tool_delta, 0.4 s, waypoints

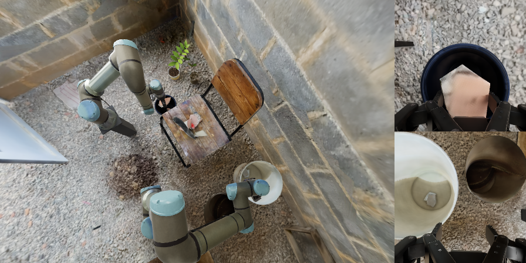R 280 1137 -136, -7 99 -8, -87 -10 -48, 76. L -310 1431 543, 0 100 -7, -34 6 94, 77. Camera 1620, -1 98 19, 100 1 0

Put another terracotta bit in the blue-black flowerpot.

R500500500500500500501 L512506513500501497486
